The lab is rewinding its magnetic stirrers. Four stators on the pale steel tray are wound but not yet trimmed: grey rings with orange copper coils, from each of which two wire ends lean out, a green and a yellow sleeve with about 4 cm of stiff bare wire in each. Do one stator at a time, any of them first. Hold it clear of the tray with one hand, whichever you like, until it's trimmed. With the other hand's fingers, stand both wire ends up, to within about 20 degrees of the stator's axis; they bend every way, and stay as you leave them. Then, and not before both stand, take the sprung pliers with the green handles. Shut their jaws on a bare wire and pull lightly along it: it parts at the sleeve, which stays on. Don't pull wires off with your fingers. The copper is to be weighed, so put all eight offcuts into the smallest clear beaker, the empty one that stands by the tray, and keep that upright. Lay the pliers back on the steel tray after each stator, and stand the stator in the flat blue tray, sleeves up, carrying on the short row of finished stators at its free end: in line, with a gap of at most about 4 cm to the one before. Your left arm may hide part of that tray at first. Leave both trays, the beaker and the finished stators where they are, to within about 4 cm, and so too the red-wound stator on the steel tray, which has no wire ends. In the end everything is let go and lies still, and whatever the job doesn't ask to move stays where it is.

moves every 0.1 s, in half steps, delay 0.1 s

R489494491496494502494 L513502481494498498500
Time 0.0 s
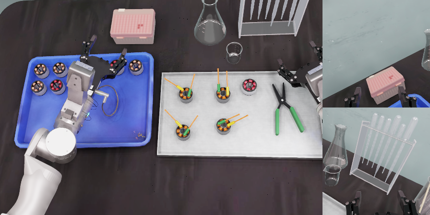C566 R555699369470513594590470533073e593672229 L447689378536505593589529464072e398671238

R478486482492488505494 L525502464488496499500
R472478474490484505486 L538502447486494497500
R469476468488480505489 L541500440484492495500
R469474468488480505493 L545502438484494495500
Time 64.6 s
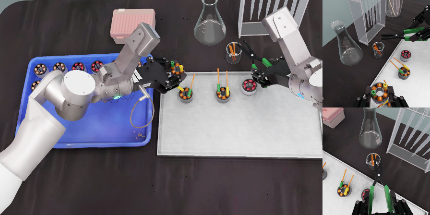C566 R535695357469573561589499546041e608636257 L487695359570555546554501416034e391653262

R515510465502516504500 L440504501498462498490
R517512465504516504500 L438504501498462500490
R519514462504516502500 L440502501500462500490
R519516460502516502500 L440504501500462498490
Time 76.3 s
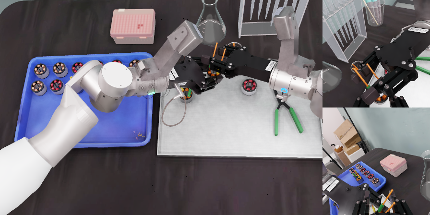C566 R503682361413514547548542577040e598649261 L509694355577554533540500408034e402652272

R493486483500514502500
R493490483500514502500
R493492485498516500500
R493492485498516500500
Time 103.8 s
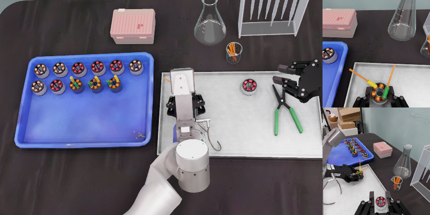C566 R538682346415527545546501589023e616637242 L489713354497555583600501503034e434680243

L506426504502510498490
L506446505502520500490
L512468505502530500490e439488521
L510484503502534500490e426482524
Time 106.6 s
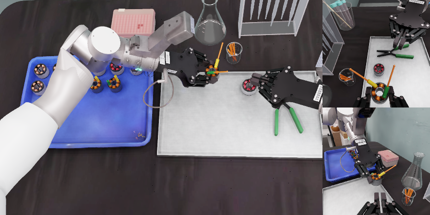C566 R525684346412517545546500589003e612643245 L508694355584554500501500400034e411644283

R484506497502500504500 L502500500500506502490
R486506499 L502498498500506502490
R486508497 L504498500500506500490
R486504499502500502500 L504500500500506500490
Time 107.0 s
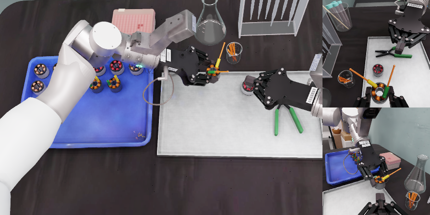C566 R521684345412515545546500589000e611644246 L509694355584555497497500400034e413643285

R490504497
R496506498
hold
hold
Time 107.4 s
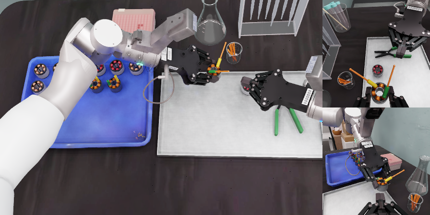C566 R520685345412514545546500589000e610646247 L509694355584555496495500400034e415643285

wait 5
R487504509
R471510518500498500500
R458506523
R454498524
R461480519
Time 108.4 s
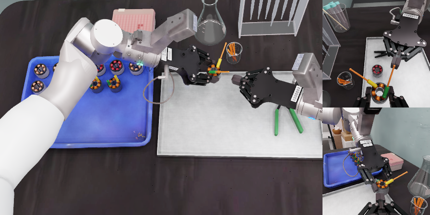C566 R514687348412514545545500589000e606648250 L509694355584555495495500400034e415642286

R471468514
R475464514
R471464516
R467470517
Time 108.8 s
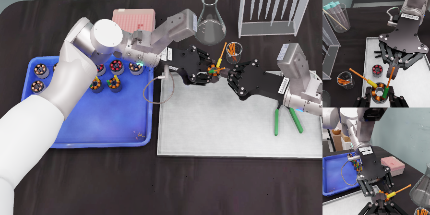C566 R508683351412515545545500589000e604648254 L509694355584555495495500400034e415642286

R463476519
R493488513
R525496508
R544510529
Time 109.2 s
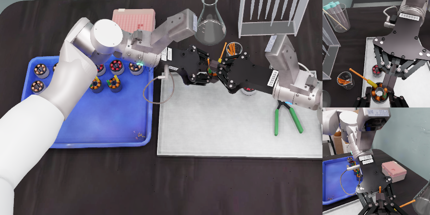C566 R504680354411514544544500590000e602648257 L509694355584555495495500400034e415642286

R546520550500504500500
R534516549
R528512544
R526512546
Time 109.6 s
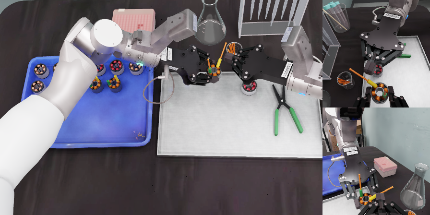C566 R513685361412514545546500589000e599649259 L509694355584555495495500400034e415642286

R501508542
R474500530
R470482504
R481472489
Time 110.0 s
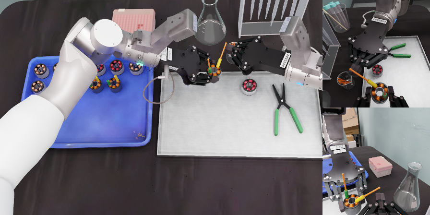C566 R512686368412514546546500589000e594650264 L509694355584555495495500400034e415642286

R488468479
R488470475
R485476469e522502476
R485484465e520504474
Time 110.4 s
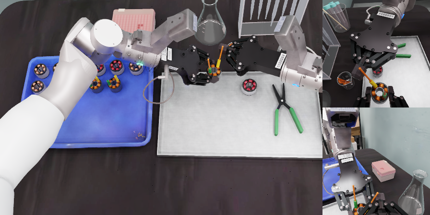C566 R509681364412514546546500589000e598649261 L509694355584555495495500400034e415642286

R512492473498502500500
R541496481
R547504484498510494514
R537512483495518490507
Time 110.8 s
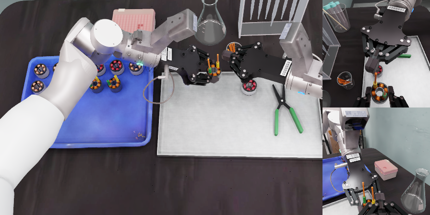C566 R512680359413515547548500588001e603648256 L509694355584555495495500400034e415642286

R534522471491524487510
R539528465487530485505
R541530461487532483512
R539528459485530485509
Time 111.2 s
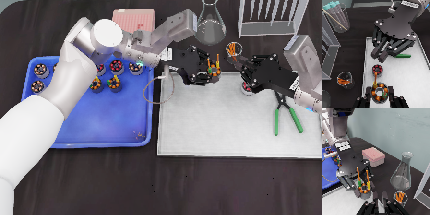C566 R520684355427527563565500576012e610645247 L509694355584555495495500400034e415642286

R537528459483530485513
R539530461483532485509
R537528461483532489513
R537528461481530489509
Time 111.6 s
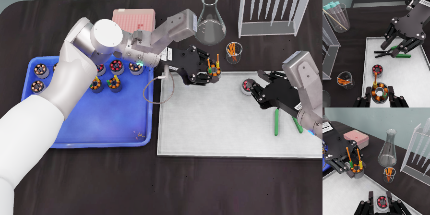C566 R529691348448542574582500558027e615641240 L509694355584555495495500400034e415642286

R537526463481530489514
R535524465481532491510
R535526465479532494513
R529524468482528495509
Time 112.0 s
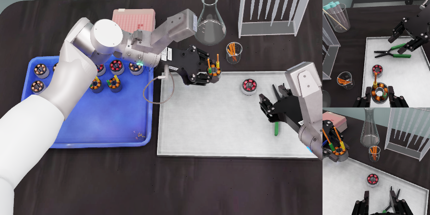C566 R538697341470556577593500536043e616641237 L509694355584555495495500400034e415642286

R514514479490516497506
R511512481490512499509
R517512483490516499508
R513510485492514499505e494516496
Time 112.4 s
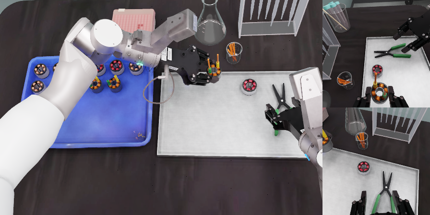C566 R544701337483564575598500522054e615643237 L509694355584555495495500400034e415642286

R507508487492510501500
R505508490492508501500
R507506491494508500505
R505504492496508500505
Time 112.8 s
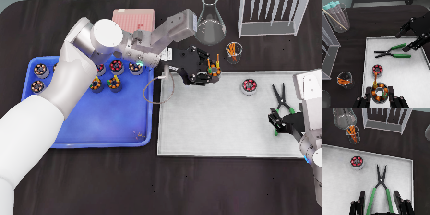C566 R546703335490568572599500514058e614645237 L509694355584555495495500400034e415642286

R507504489496508500500
R505506490494508500500
R502502494
hold
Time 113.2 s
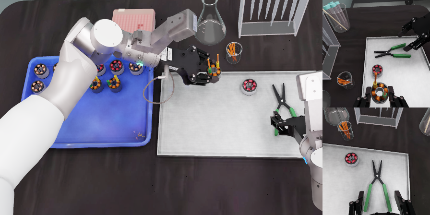C566 R548704333494571571600500508061e614646237 L509694355584555495495500400034e415642286

hold
hold
R498512504
R499526510
R499540514500502500500
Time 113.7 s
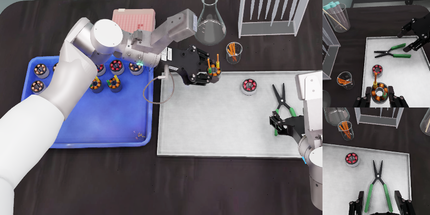C566 R548705334494571571600500508061e613647238 L509694355584555495495500400034e415642286

R499548514
R497546510
R500540504
R500522502498502500476
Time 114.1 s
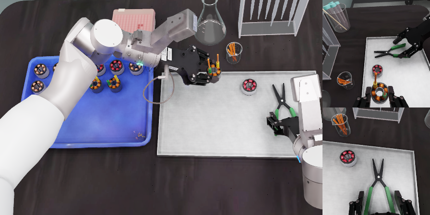C566 R548713336495570571600500507061e611650239 L509694355584555495495500400034e415642286

R500510500498502500476
R498502500500500500484
R500500500500500500492
R502500500500500500493
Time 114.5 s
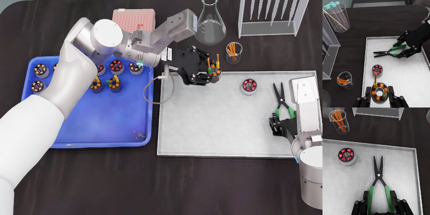C566 R547715336495571570600500507044e610651239 L509694355584555495495500400034e415642286

R502500500500500500494
R500500500500500500504
R500478500
R500456500
R492420503502494500500
R484398503504490500500
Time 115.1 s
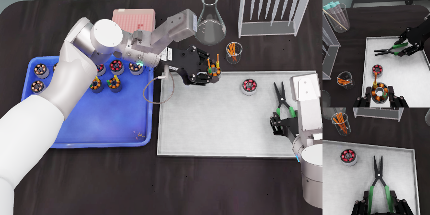C566 R547711335495572569600500507043e611649239 L509694355584555495495500400034e415642286

R466396503506480500500
R450408500504468498500
R442422499504464498500
R442428503506464500500
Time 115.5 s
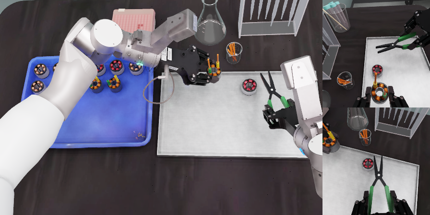C566 R539693334483572568597499525043e613643241 L509694355584555495495500400034e415642286

R440434501504464500500
R442434505504466498500
R452444508504474498500
R463456509506480500500
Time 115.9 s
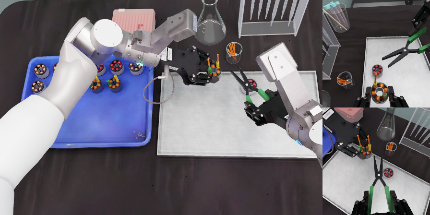C566 R527682333467572562587498549043e613640245 L509694355584555495495500400034e415642286

R483474507504490500500
R496488504
R500496504
R500496502
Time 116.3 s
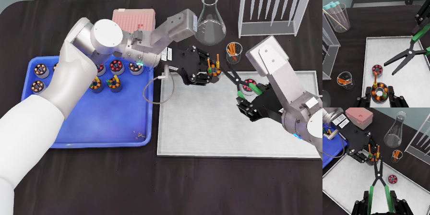C566 R523678334463571560584497554043e613639247 L509694355584555495495500400034e415642286

R500496502
R500496502
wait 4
R493498511
R486498523
R480496530
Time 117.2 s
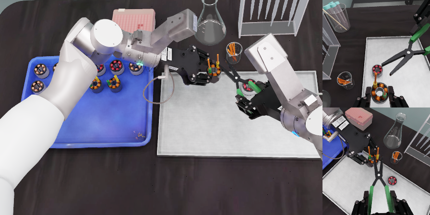C566 R522678335463571561584497554043e612640249 L509694355584555495495500400034e415642286

R480498528500500498500
R487498517500500498490
R494500504e499492508
R500502500500500500460e504490502
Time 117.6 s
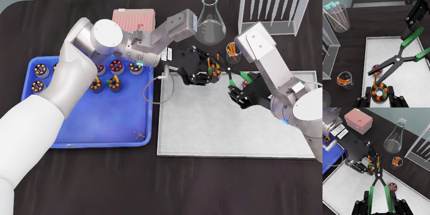C566 R519677340464571561584496554041e608641254 L509694355584555495495500400034e415642286

R504502502500500500460
R502500502500500500468
R500502500500500500471
R500502498500500500471
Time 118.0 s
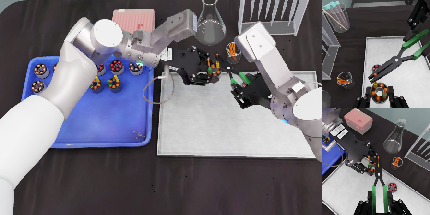C566 R519677340464571561584496554029e609640254 L509694355584555495495500400034e415642286

R500502498500500500471
R500488498
R500474498
R500462500
R498456500
R503464508
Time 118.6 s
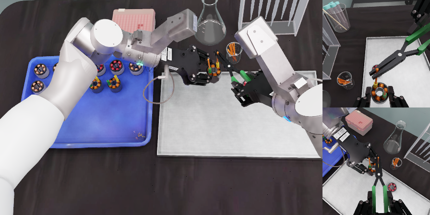C566 R520673339464571560584497554029e609638255 L509694355584555495495500400034e415642286

R505470516e505468512
R517500533496500498490e503470514
R530522552496500496490
R523520538
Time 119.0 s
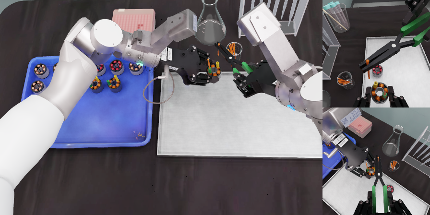C566 R521670343464572559583497555029e609634257 L509694355584555495495500400034e415642286

R519524535496502498490
R522532546494500498490
R531538556494502498490e492482521
R526538550494502498490e490480521
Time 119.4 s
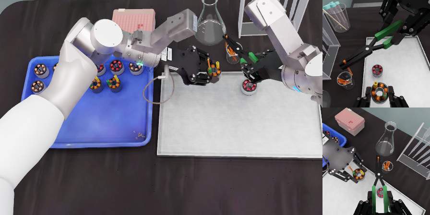C566 R526677352464575556584498555029e607634259 L509694355584555495495500400034e415642286

R523532542496502496490
R517528533496502498490
R510524525496500498490
R510518521
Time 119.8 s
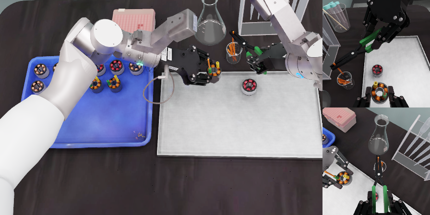C566 R530684359466577554584499554029e605632262 L509694355584555495495500400034e415642286

R505516514498500498490
R502516506
R500514504496500498490e497488508
R500514504e497486508
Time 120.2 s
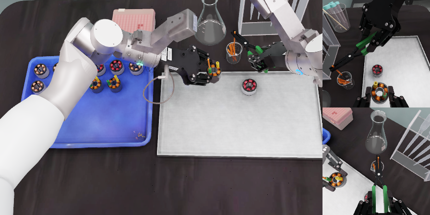C566 R531687361467579552584500554029e604632264 L509694355584555495495500400034e415642286

R500510506
R500512504498500500490
R500512502
R500506502
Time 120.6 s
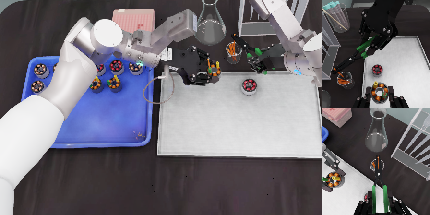C566 R531690362467580551584500554029e603631265 L509694355584555495495500400034e415642286

hold
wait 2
R500522500502500502490
R502542500504500504490
R505558494502500502490
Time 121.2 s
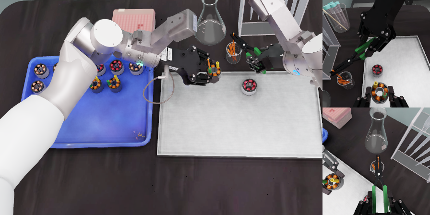C566 R530692363466578552584500554029e603632265 L509694355584555495495500400034e415642286

R509558493502502502490
R506534496502502502514
R506516496500500500508
R504502500500500500505
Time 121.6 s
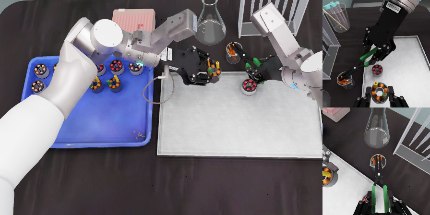C566 R531700362465577554584500554036e604635263 L509694355584555495495500400034e415642286

hold
hold
hold
R502476500500500500506
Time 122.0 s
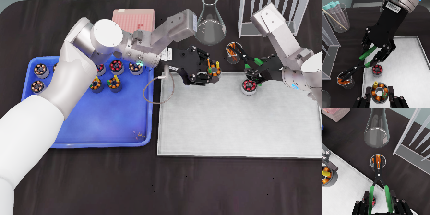C566 R531700362465577554584500554041e604635263 L509694355584555495495500400034e415642286

R500454500
R496424498
R493412491
R483430467508500501500
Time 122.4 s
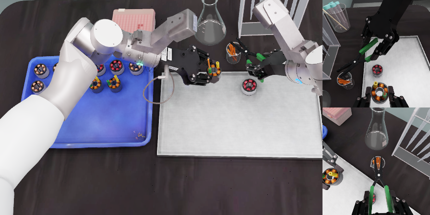C566 R531691360465578553584501554041e605632262 L509694355584555495495500400034e415642286

R476456448512500503500
R475484438506498504500
R477490436506498504500
R475486434508498503500
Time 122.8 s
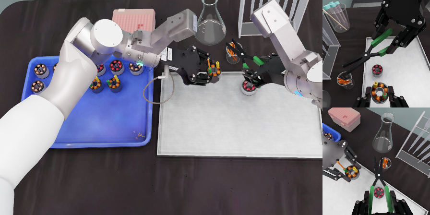C566 R527683351464573558584498554041e610631257 L509694355584555495495500400034e415642286

R472488428506498504500
R482492453
R480492453504498502500e508514479
R477488444508500501500e510516475
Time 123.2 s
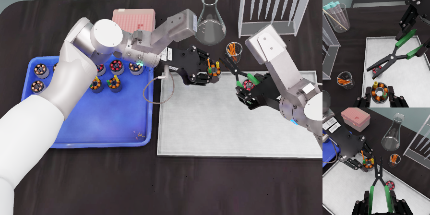C566 R523680340463570561584497554041e613632252 L509694355584555495495500400034e415642286

R478496452
R474496482
R468488507502500502500
R465488517
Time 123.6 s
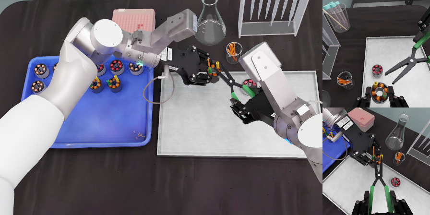C566 R519679334463568563584496554041e613634251 L509694355584555495495500400034e415642286

R476492524
R489494517500500500490
R495496506
R498496502
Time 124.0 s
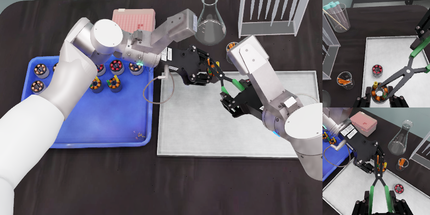C566 R515678337462568563584497554040e610636255 L509694355584555495495500400034e415642286

R498496500502500500462
R498496500502500500462
R498498500500500500470
R500498500500500500471
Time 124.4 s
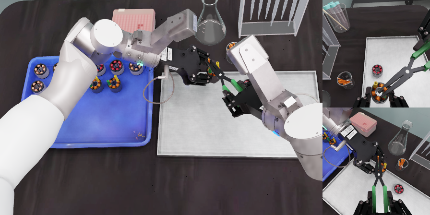C566 R515678337462567563584497554029e610636255 L509694355584555495495500400034e415642286

R500498500500500500471
R500498500500500500471
R498486500
R498472500
R496462502
R496460502
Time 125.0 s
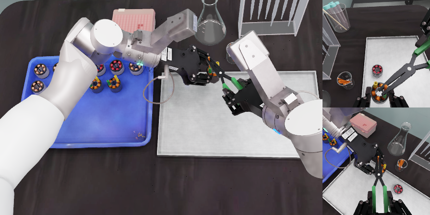C566 R515675337462568563584497554029e610635255 L509694355584555495495500400034e415642286

R501468510
R507472517
R521500534498500498490
R532522550494500498490
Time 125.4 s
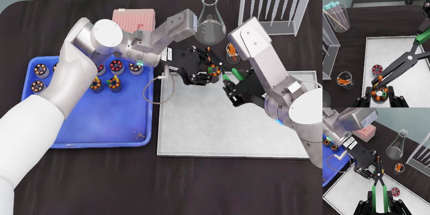C566 R515669339462568563584497555029e609633257 L509694355584555495495500400034e415642286

R532526544
R531528542496502498490
R532534548496500498490
R541538555494502496490
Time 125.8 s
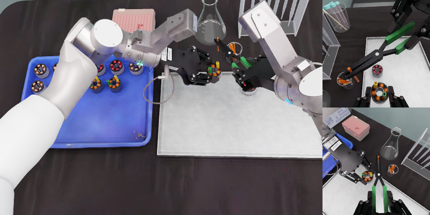C566 R521674348462570561584498555029e609633258 L509694355584555495495500400034e415642286

R527524536
R523526532496502498490
R521532534494500498490
R525534536494502498490
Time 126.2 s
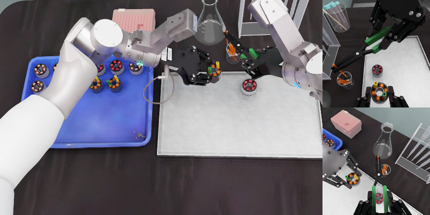C566 R527680356463572558584499555029e608633260 L509694355584555495495500400034e415642286

R520526528
R516520521498500498490
R509520511496500498490
R502520506
